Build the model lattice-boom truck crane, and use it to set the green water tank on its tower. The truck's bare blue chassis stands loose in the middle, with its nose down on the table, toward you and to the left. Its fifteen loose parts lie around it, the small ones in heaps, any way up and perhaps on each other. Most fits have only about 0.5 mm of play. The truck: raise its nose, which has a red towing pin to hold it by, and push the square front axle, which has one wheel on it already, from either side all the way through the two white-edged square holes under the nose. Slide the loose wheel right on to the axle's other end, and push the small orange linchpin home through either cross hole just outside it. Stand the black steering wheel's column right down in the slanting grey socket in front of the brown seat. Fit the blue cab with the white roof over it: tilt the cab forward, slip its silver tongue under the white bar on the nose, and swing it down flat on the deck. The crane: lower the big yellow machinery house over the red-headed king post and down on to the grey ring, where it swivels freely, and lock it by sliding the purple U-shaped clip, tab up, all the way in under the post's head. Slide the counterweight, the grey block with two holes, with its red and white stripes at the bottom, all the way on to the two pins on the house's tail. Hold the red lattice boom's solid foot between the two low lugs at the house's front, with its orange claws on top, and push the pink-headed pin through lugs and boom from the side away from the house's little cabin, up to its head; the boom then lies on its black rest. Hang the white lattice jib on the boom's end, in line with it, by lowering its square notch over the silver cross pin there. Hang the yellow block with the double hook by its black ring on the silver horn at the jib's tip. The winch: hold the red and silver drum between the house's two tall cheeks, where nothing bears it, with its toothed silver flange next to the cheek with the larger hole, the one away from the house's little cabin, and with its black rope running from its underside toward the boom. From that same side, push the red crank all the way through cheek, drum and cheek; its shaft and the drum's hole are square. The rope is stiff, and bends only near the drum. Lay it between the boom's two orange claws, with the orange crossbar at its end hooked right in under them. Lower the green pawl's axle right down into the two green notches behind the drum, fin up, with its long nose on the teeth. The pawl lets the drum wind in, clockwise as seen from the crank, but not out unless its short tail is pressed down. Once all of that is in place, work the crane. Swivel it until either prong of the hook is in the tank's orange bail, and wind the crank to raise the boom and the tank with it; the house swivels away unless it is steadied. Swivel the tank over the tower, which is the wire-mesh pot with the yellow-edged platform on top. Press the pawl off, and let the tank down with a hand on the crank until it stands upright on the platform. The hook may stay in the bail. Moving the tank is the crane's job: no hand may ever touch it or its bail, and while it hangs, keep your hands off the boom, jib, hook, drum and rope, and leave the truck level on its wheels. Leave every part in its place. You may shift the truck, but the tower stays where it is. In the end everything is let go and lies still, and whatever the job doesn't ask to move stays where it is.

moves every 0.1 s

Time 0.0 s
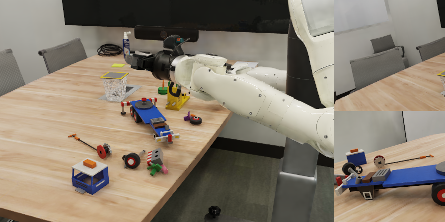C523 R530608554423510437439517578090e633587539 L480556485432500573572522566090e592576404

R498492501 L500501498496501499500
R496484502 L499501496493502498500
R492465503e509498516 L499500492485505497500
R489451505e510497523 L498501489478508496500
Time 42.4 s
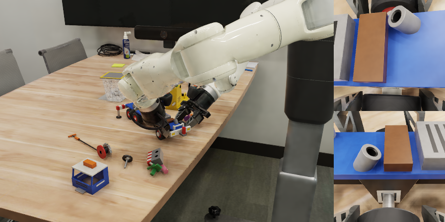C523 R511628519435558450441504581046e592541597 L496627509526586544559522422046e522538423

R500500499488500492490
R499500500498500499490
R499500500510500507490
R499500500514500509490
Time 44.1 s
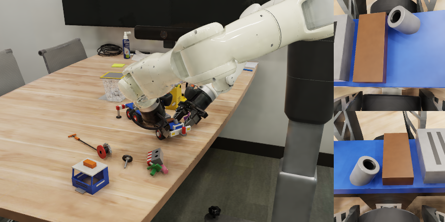C523 R508628517434558451441501581046e591543596 L496627509526586544558522422046e522538423

R497500498508500505490
R498500498501500500490
R498500498495500496490
R499500499496500497490
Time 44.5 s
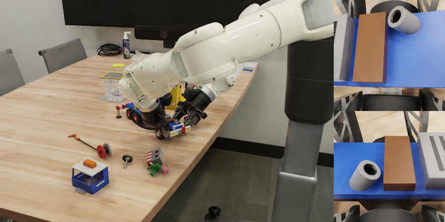C523 R507628517434558452441501581046e590543596 L496627509526586545559523422046e522538423

hold
hold
hold
R500500499500500500514
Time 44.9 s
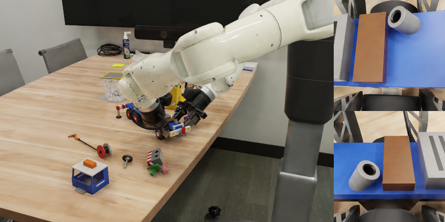C523 R507628517435558452441502581047e590543596 L496627509526586545559523422046e522538423

R500500499500500500508
hold
hold
hold
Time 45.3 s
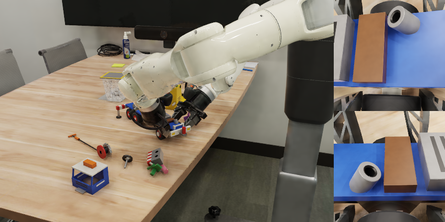C523 R507628517435558452441502581053e591542596 L496627510526585545559522422046e522538423

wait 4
R510492507
R519483514
R520482521503497500500
R518484521506493499500
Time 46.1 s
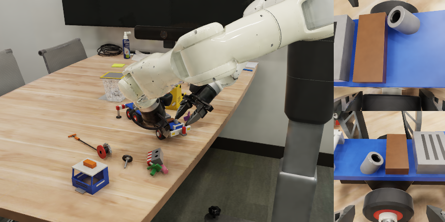C523 R514623522437560451439500579053e596537601 L496627510527585545559522422046e522538423

R512489523512486498500
R507493524516480498500
R502494527518478499500e499479504
R501496530520478498500e497481502
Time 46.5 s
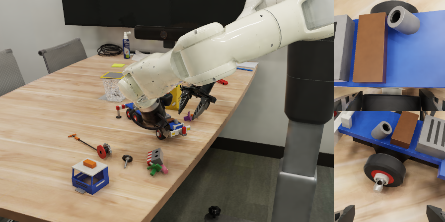C523 R519621532455574450418487555053e597527603 L496627510527585545559522422046e522538423

R500495529518477498473
R500494526517476498473
R502496527516476497485
R502496527515475497500
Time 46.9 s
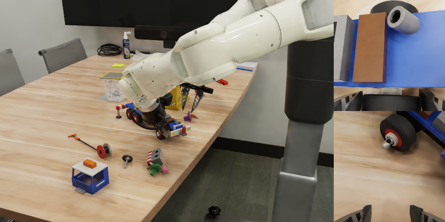C523 R520619540473585456404481523027e593520603 L496627510527585545559522422046e522538423

R501497529513474497500
R502497528512473496500
R502497528511474495500e485495492
R503497527510474494500e485499491
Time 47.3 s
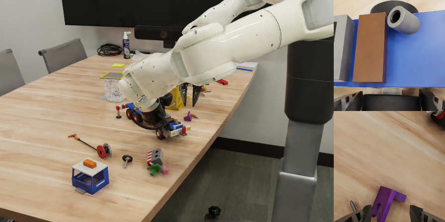C523 R522618553498594466404489475027e586515599 L496627510527585545559522422046e522538423

R501497523508477495500
R500497520507480496500
R501498517506484497500
R501499514505487497500
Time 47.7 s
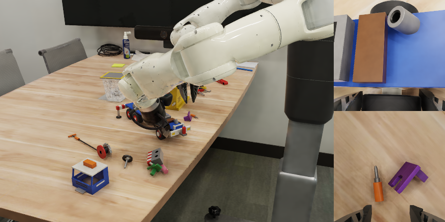C523 R523617559510596475413496451027e581514595 L496627510527585545559522422046e522538423

R501499509503491498500
R500499507502495499500
R501500504
R500500502
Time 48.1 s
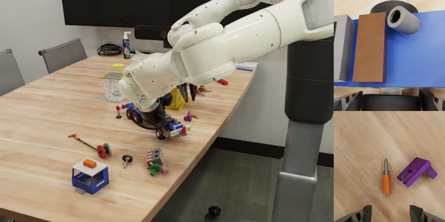C523 R523617562514597478418500443027e579514594 L496627510527585545559522422046e522538423

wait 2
R502511499
R504521497500498500500
R506523495
R504518496
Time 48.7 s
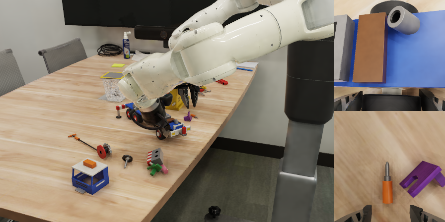C523 R524624560515597479419499442027e577517593 L496627510527585545559522422046e522538423

R503514497
R503512498
R502509499
R501507499
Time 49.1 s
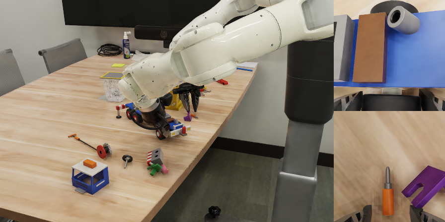C523 R525628559515597479419500442027e577519592 L496627510527585545559522422046e522538423

R501506499
R501506499
R501506500
R501506500
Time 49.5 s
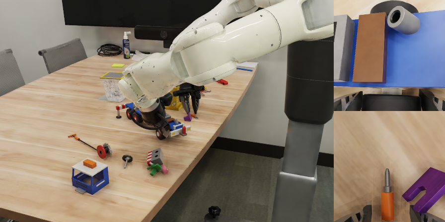C523 R526630559515597479419499442027e576520592 L496627510527585545559522422046e522538423

R501506499
R501503499
R500501500501499500473
R500501501500499500473
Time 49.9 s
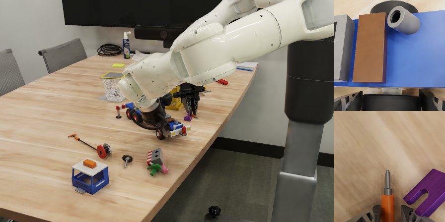C523 R526631559515597479419500442013e576521591 L496627510527585545559522422046e522538423

R500500500500500500487e502504501
R500500501500501500492
R501500500500500500492
R501500500500500499492
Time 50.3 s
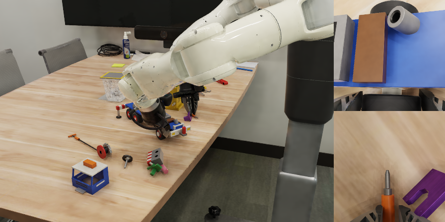C523 R526631559515597479419500441009e576521592 L496627510527585545559522422046e522538423

hold
hold
hold
hold
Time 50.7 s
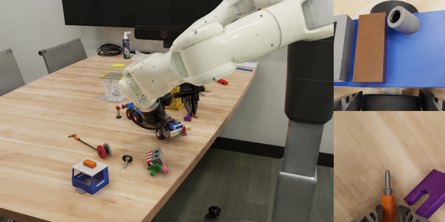C523 R526631559515597479419500442009e576521592 L496627510527585545559522422046e522538423

R500485501
R499470501
R493467486
R490472471
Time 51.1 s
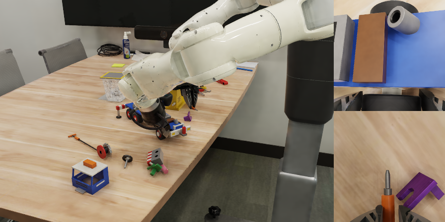C523 R525622556516597479418501442009e576517592 L496627510527585545559522422046e522538423

R487484453500500501492
R484494444e479510481
R487507445e478520478
R488515453498501500492
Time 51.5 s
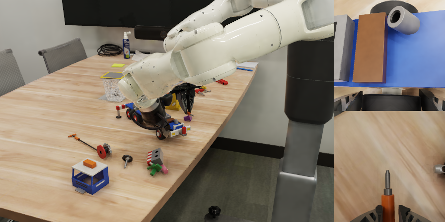C523 R520620537515597480418500442009e570519585 L496627510527585545559522422046e522538423

R494522475
R499525492
R501520502
R501513500
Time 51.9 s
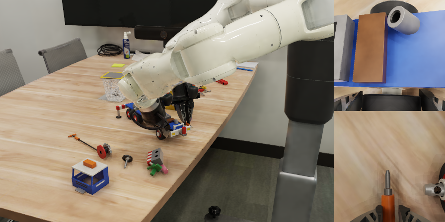C523 R518629531514597478418500443009e566525581 L496627510527586545559522422046e522538423

R499508499
R500506500
R500504500
R500503500
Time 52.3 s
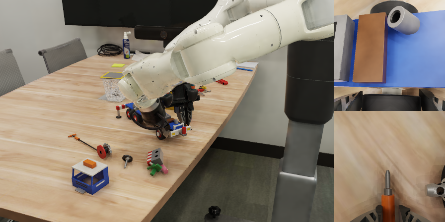C523 R518631531514597478417500444009e566527580 L496627510527586545559522422046e522538423

R501502500
hold
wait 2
R500500500500500500514
R500500500500500500508
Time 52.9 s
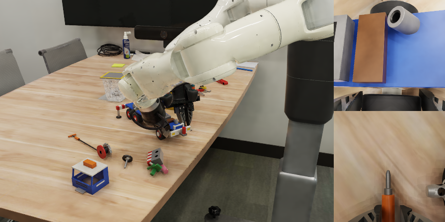C523 R518631531514597478418500443014e566527580 L496627510527586545559522422046e522538423

hold
hold
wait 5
R498489503
R497477505499500499500
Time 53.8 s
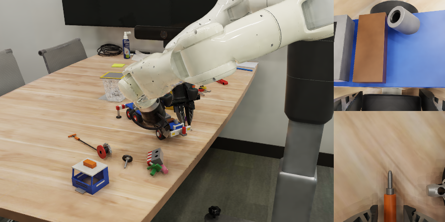C523 R518629532515596478418500443017e566526580 L496627510527586545559522422046e522538423

R493474508494500496500
R492478508489500493500
R491485511489502492500
R493489509489502492500
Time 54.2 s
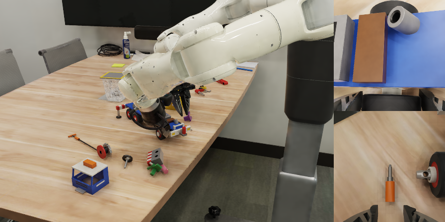C523 R516621534524591467418500443017e567525581 L496627510527586545559522422046e522538423

R495493504492501495509
R496496503496501497509
R498498500498500499506
hold
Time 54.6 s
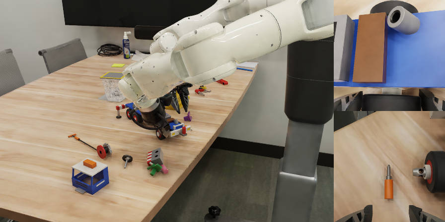C523 R515619536528587459418500443026e566528579 L496627510527586545559522422046e522538423

hold
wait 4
R504510495
R506519491
R508521491500500498500
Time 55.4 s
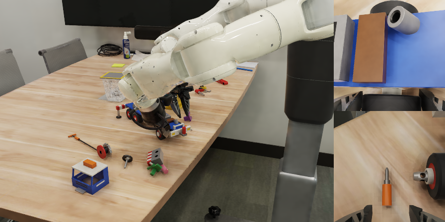C523 R516622534528587459418499443026e566530579 L496627510527586545559522422046e522538423

R506516493
R504513495
R504511496
R503508497
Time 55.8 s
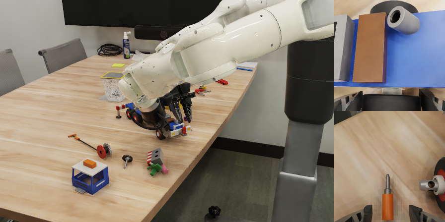C523 R518628531529586459418500443026e565533577 L496627510527586545559522422046e522538423

R502506497
R502506497
R502506498
R502506499
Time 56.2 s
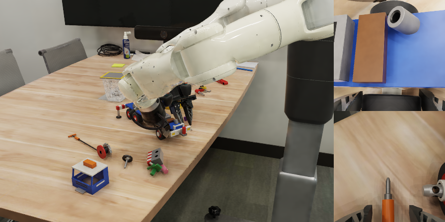C523 R519630530529586459418500443026e565534576 L496627510527586545559522422046e522538423

R501505498
R501505498
R501504499
R501502500500501500474
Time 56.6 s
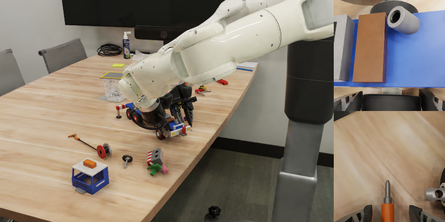C523 R519631529529586459418500443019e565535576 L496627510527586545559522422046e522538423

R500501501500501500474
R500500501500500500488
R500500501500500500492
R500501502500500500492
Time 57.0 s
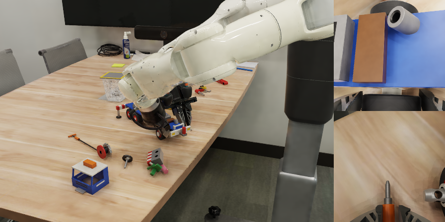C523 R519631529529586458417500444009e565535576 L496627510527586545559522422046e522538423

R500501501500500500492
hold
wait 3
R500488500500499502492
R500475500499498504492
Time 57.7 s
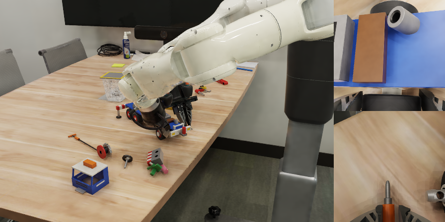C523 R520629530528587459418499443009e567533578 L496627510527586545559522422046e522538423

R497476497496491514492
R495485495494486523492
R499490494494484525492
R500491494494483525492
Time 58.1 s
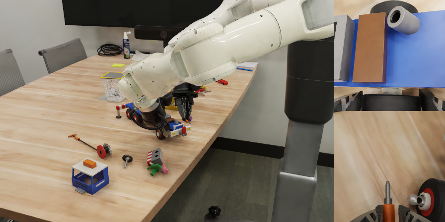C523 R517624529507589456435470430009e574527589 L496627510527586545559522422046e522538423

R500490493495483525492e527503523
R500490493496484525492e529507521
R499490491496484525492
R500491491498484525492
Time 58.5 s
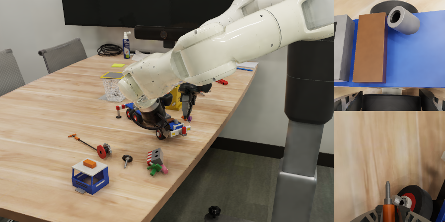C523 R516621527485586451470449420009e585529597 L496627510527586545559522422046e522538423

R499491492501485526492
R500490492502485526492
R501491493503486526492
R501492494505487526492e521507508
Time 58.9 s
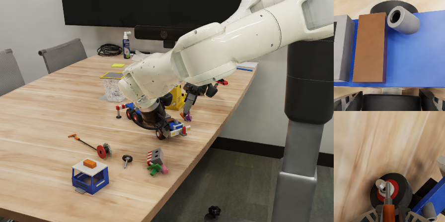C523 R515618525462578450509449415009e593530601 L496627510527586545559522422046e522538423

R502493493507487525492
R500491492507488525492
R501492493509488525492
R502494494510489525492
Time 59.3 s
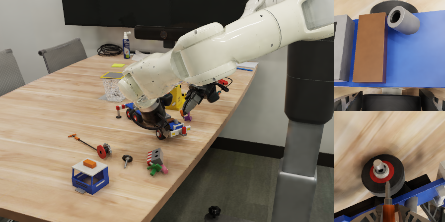C523 R513614523442565450541470414009e599532603 L496627510527586545559522422046e522538423

R501494494511491525492
R501494494511491524492
R502498494508493518492e505511499
R502503496505496512492e504511498
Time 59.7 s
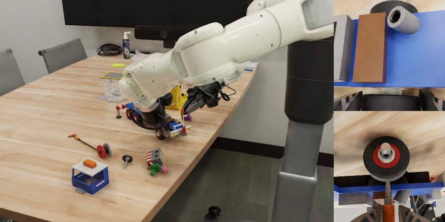C523 R514612521429551451556497417009e600535603 L496627510527586545559522422046e522538423

R500505499502498506492
R499507500
R499505498
R500503498
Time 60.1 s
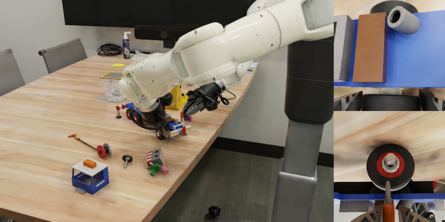C523 R513615522428549451557500418009e600537602 L496627510527586545559522422046e522538423

R500501498
hold
R500499498
R500499498
R500499498
R500499498
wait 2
R500501499
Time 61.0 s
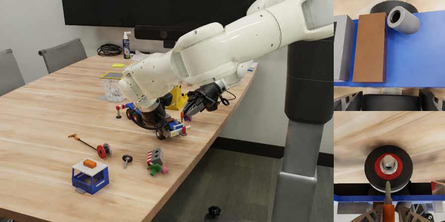C523 R514615521428549451557500418009e600537602 L496627510527586545559522422046e522538423

R501503500
R501505501501500499492
R501506502
R500503501
